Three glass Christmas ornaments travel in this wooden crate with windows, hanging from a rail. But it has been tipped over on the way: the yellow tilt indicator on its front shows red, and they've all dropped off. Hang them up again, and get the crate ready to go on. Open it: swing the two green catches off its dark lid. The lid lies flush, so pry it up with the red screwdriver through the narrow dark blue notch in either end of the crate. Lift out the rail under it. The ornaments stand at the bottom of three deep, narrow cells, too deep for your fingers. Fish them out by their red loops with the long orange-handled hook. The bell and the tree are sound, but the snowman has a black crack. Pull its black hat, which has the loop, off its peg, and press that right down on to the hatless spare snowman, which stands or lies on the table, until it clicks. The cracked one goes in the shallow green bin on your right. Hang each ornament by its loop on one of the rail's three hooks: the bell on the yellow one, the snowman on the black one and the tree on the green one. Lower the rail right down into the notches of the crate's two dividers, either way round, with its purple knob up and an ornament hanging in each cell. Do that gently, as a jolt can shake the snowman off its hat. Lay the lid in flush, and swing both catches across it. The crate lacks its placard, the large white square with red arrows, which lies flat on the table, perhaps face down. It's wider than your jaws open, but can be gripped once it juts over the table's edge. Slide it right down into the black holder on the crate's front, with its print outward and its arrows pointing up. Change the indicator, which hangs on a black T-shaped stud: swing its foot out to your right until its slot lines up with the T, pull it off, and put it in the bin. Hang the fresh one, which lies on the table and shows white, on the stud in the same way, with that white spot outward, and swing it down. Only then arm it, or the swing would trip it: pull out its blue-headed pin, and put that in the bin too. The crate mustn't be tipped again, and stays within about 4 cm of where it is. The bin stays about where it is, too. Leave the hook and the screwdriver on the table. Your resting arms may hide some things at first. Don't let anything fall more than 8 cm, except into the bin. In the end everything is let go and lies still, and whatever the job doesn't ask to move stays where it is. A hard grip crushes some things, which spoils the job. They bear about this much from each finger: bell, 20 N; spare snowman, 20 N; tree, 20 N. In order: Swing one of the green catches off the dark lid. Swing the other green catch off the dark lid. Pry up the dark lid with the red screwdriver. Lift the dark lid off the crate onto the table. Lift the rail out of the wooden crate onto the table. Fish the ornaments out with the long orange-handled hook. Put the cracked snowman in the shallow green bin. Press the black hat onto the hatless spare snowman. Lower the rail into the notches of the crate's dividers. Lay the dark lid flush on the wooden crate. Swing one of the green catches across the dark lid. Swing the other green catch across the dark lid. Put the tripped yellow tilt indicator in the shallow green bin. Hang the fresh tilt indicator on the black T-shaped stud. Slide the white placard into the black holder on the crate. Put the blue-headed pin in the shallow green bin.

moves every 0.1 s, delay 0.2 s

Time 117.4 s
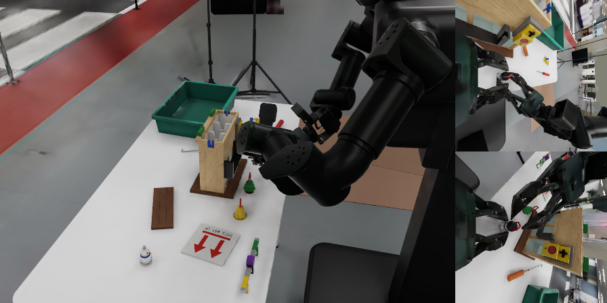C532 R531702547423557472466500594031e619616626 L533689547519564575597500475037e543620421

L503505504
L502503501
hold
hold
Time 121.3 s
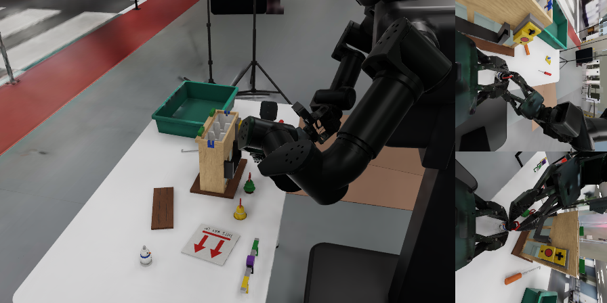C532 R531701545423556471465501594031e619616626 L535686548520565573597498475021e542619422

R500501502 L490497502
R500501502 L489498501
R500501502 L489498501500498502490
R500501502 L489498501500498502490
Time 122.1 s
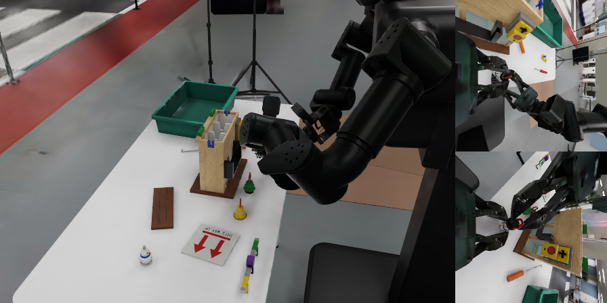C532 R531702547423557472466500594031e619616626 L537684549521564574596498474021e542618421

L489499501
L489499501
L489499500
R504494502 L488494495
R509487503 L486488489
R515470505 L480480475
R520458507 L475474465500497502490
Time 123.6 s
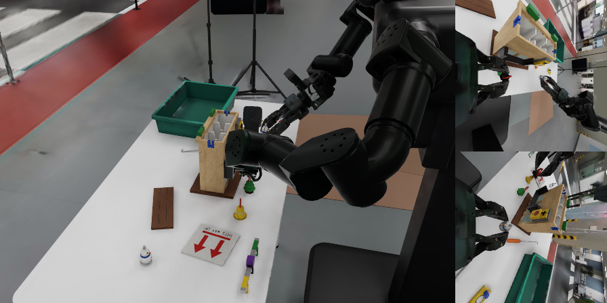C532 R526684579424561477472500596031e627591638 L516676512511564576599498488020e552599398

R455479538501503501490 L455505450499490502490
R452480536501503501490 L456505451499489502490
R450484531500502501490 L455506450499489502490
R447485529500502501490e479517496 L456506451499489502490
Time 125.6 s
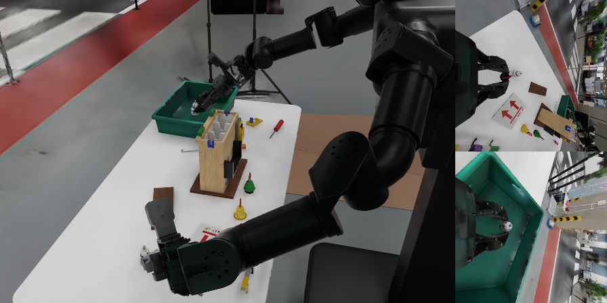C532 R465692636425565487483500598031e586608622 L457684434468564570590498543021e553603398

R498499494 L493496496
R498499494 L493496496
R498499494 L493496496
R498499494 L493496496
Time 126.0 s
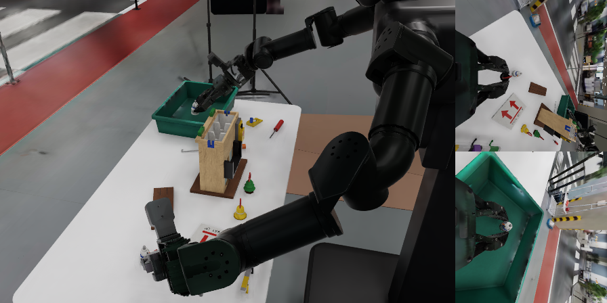C532 R465692636425565487483500598031e586608622 L457685434468564570590498543021e553603398

R498499494 L495497497
R498499496 L495497498
R498499496 L495497498
R498499496 L495497498
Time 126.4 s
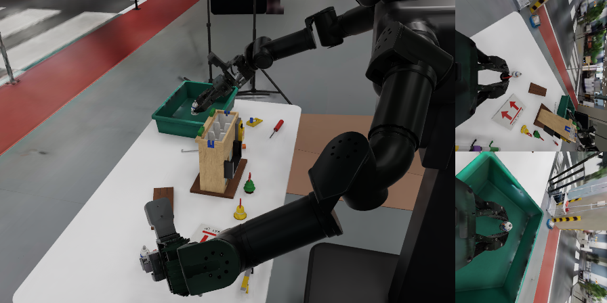C532 R465692636425565487483500598031e586608622 L456684433467564570590499543021e553603398

R498499495 L496497498
R498499495 L496497498
R498499496 L497498498
R498499495 L497498497
R498499495 L497498497
R498499495 L498499498
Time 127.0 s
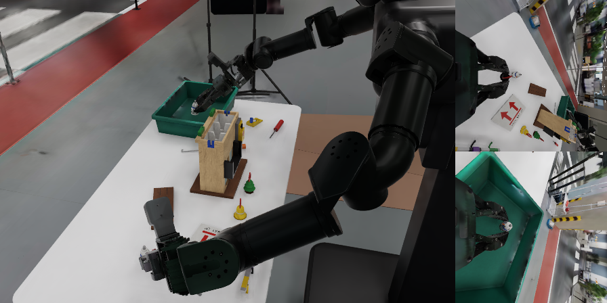C532 R465692636425565487483500598031e586608622 L456684433467564569590500544021e553603398

R499499496 L498499498
R499499496 L498499498
R499500497 L498499498
R499500498 L498499498
R499500498 L498499499
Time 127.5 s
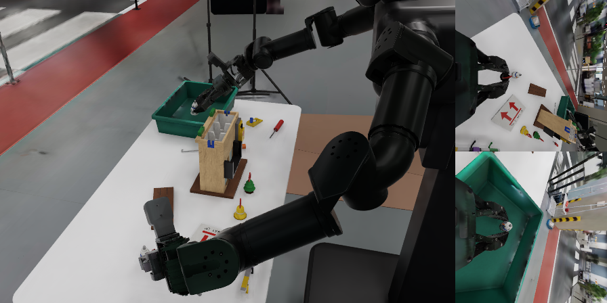C532 R465692635425564486482500598031e586608622 L455684433467564569590500544021e552603398

R499500497
R499499497
R499499497
R499499497
R500500498
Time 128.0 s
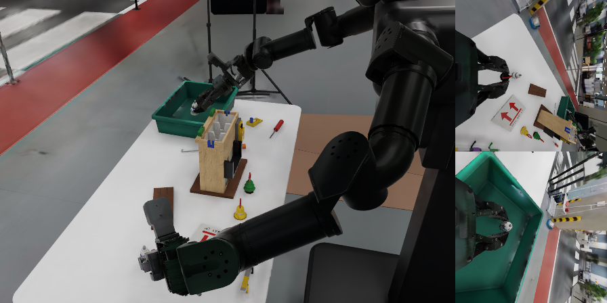C532 R465692635425564486482500598031e586608622 L455684433466564569590500544021e552603398

hold
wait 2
R500500499500500500520
R500500499500500500520
R500500499500500500516
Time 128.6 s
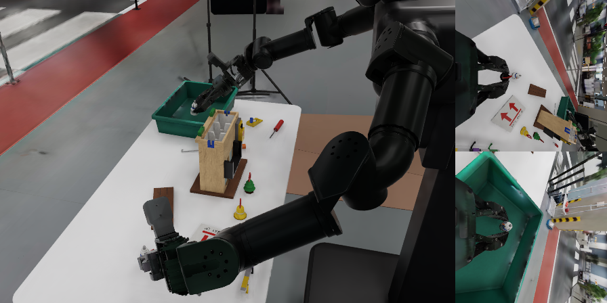C532 R465692635425564486482500598038e586608622 L455684433466564569590500544021e552603398

R500501500500500500507
hold
hold
R500501498
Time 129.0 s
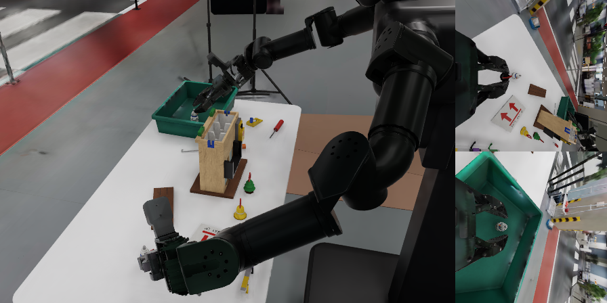C532 R465692635425564486482500598050e586608622 L455684433466564569590500544021e552603398

R500501498
hold
hold
hold
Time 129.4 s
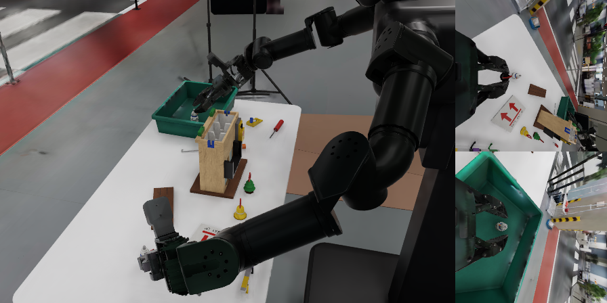C532 R465692635425564486482500598050e586608622 L455684433466564569590500544021e552603399

hold
L497500505
L494500511
L489500520501499500490
L487500526501498500490
L486500530
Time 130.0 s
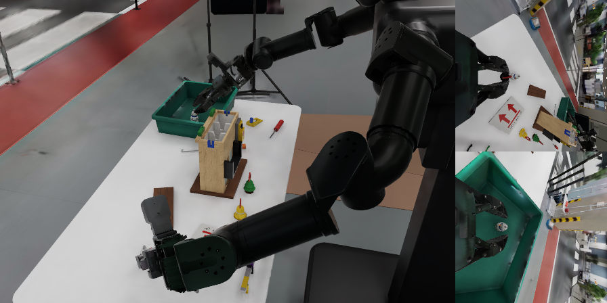C532 R465692635425564486482500598050e586608622 L452684436465564568589500546021e551603400

L487499528501499500490
L492499519
L495501515
L493504514501499500490
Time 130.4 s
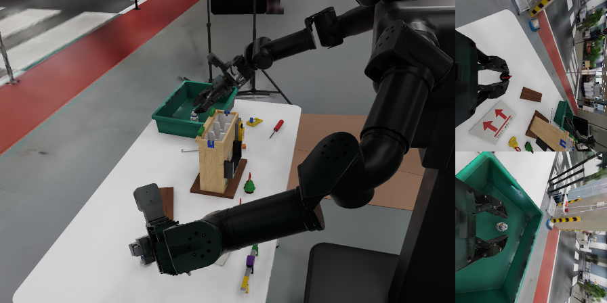C532 R465692635425564486482500598050e586608622 L447684446463563568588500548021e548605403

L495503512
L499506504
L500508500
L501509501
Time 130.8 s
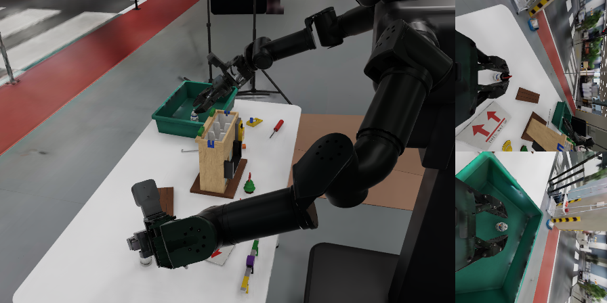C532 R465692635425564486482500598050e586608622 L445685449462563568587500549021e547607405

L502507501
L502507501
L502507501
L502508501
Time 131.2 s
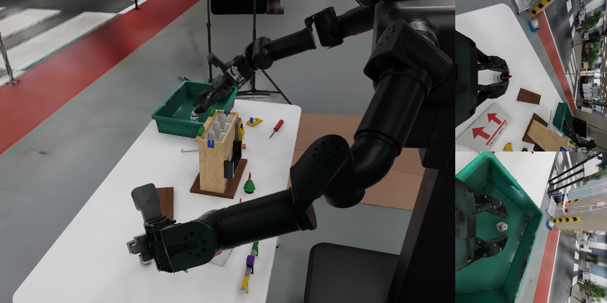C532 R465692635425564486482500598050e586608622 L445688449462562568587500549021e546608407

L503509500
L504511500
L505513499
L507514499
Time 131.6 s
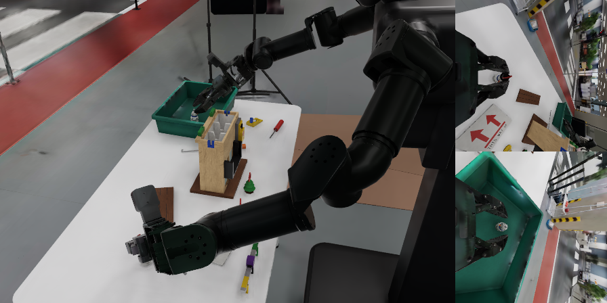C532 R465692635425564486482500598050e586608622 L443688450461561569587501549021e546609408

L508514498498500497490
L509514497498500497490
L509514497498500497490
L509514497498501497490
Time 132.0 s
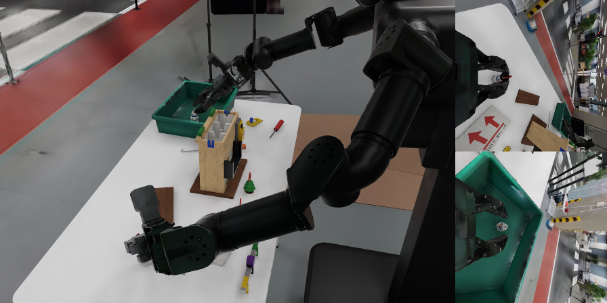C532 R465692635425564486482500598050e586608622 L443688450461560570587501549021e545610409

L509514497498501497490
L508514498498500497490
L509514498498500497490
L509514498498500497490
L510514498498500497490
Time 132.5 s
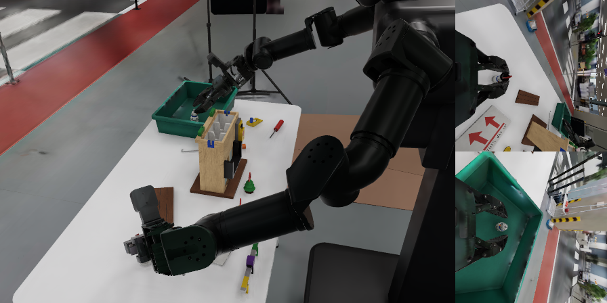C532 R465692635425564486482500598050e586608622 L442687450460560569587501549021e545610409

L510514498498501497490
L510514496498500496490
L509514496498500497490
L509514496498500497490
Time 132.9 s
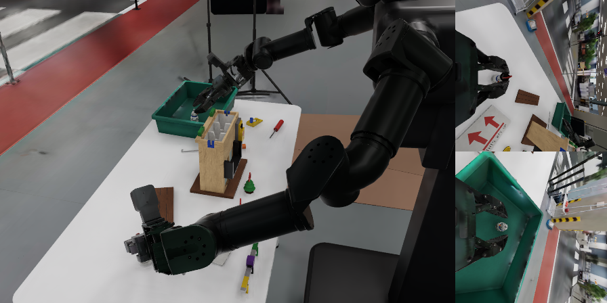C532 R465692635425564486482500598050e586608622 L443687450461560570587501548021e545610409

L509514496498500497490
L509511496498500497490
L509507496498500497490
L509504497498500497490
L507500498
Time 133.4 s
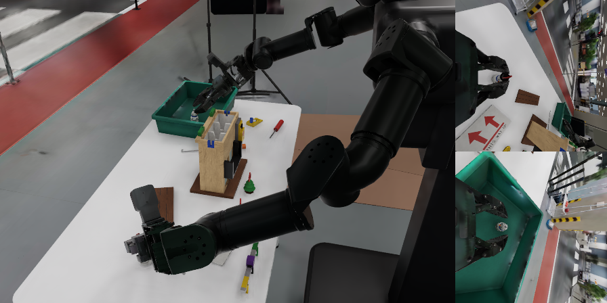C532 R465692635425564486482500598050e586608622 L443688450461561569587501549021e545609408

L505496499
L503494499
L502497499
hold
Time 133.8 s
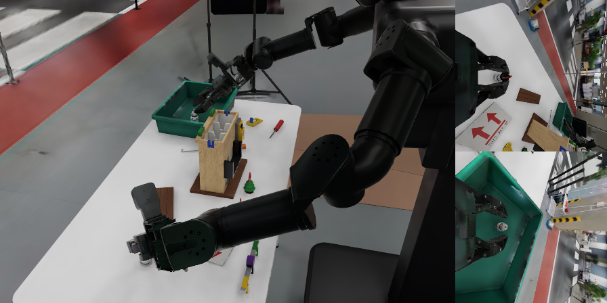C532 R465692635425564486482500598050e586608622 L445686450462563568587500549021e546608406

hold
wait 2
L502501500
L502503501501500500490
L501503501
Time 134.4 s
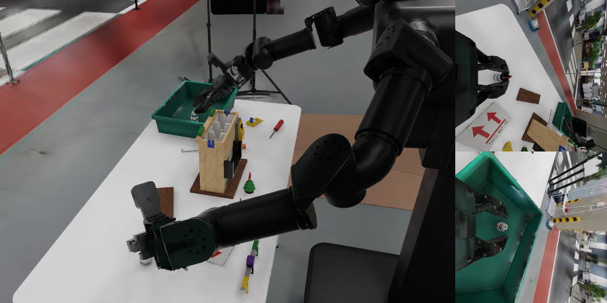C532 R465692635425564486482500598050e586608622 L445686449462563568587499549021e547607406

L501504501
L501502501
hold
hold
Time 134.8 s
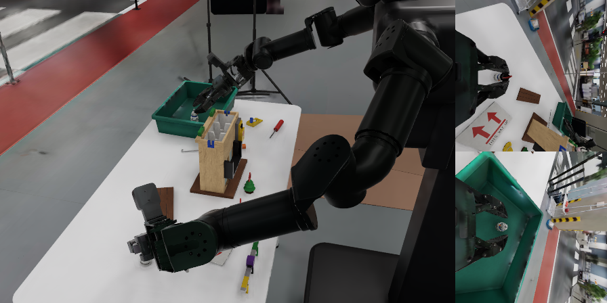C532 R465692635425564486482500598050e586608622 L445687449462562569587499549021e547608406

hold
L501501501
L501502502
L500502502
L500503502
L500503501
L500504500
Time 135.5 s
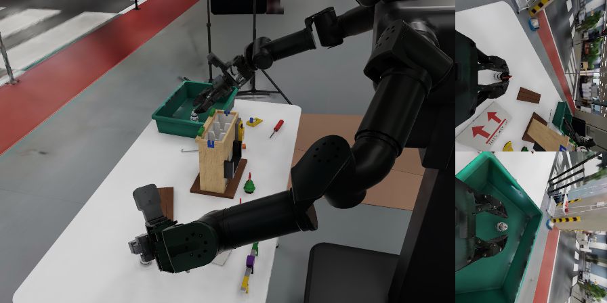C532 R465692635425564486482500598050e586608622 L445688450462562569587499549021e547608406

L500504500
L500504500
L501503501
L500501501
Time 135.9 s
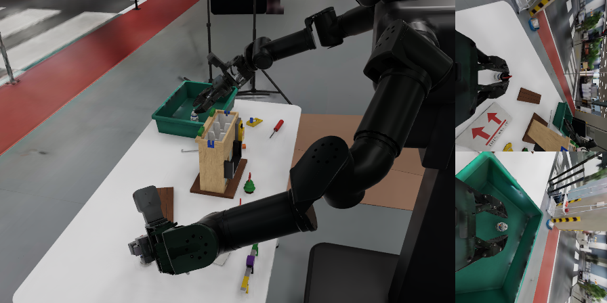C532 R465692635425564486482500598050e586608622 L445689450462562569587499549021e547609407

hold
hold
L500502501
L500503501
L500504501
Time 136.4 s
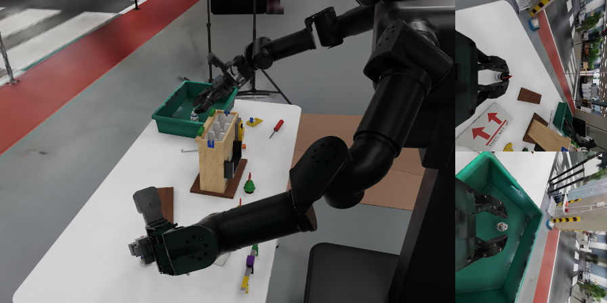C532 R465692635425564486482500598050e586608622 L445690450462562569587499549021e546609407

L501505500
L501505501
L500505500
L500503500
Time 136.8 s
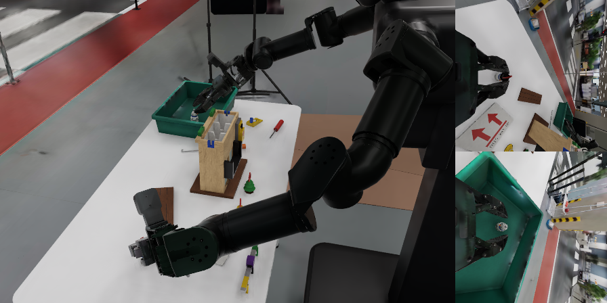C532 R465692635425564486482500598050e586608622 L445691450462562569587499549021e546610408

L501503500
L502503500
L502503500
L502503499
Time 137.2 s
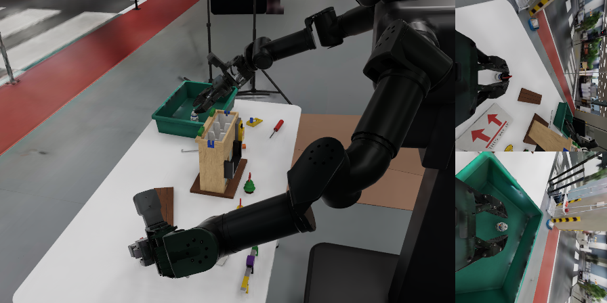C532 R465692635425564486482500598050e586608622 L445691450462561569587499549021e546610408

L502503499
L502503499
L502503499
L502503499
L502503499
L502503499
L502503499
L501502499
L501499499
L501496499
L500493500
L498489500
L496487501
L495486501
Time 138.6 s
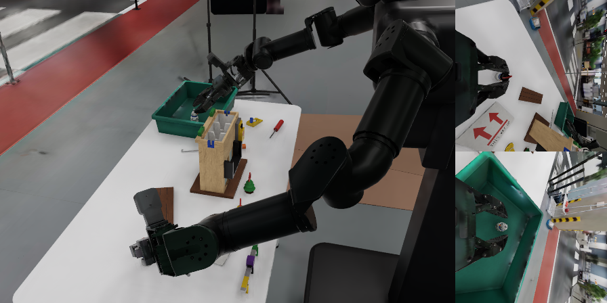C532 R465692635425564486482500598050e586608622 L446690450463563568587499548021e546609407

L495488502
L495490502
L495492502
L495493501
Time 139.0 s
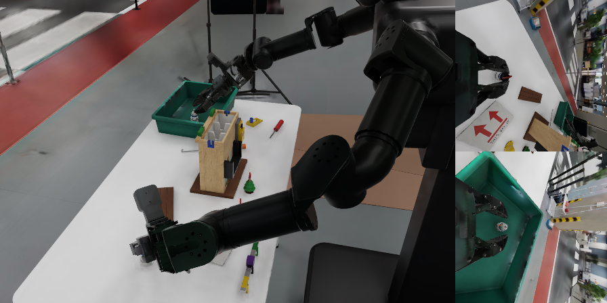C532 R465692635425564486482500598050e586608622 L446689450463563568588499548021e547608406

L495493501
L495493501
L495493501
L495493501
L495493501
L496494501
L497495501
